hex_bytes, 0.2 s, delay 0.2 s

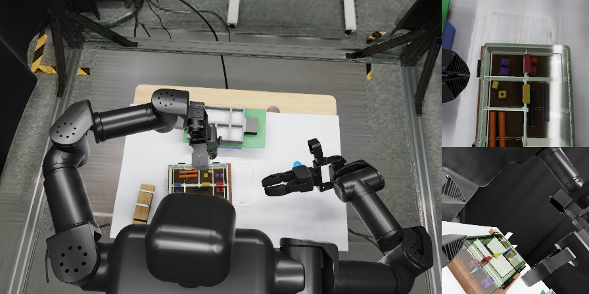R 161 1111 241, -97 8 -22, -9 72 68, 39. L -15 1159 365, 17 97 -14, -98 17 -3, 0. Camera 1252, 1 95 32, 100 -1 0

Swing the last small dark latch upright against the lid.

80080080080080080093C8499207247EA811844FFF
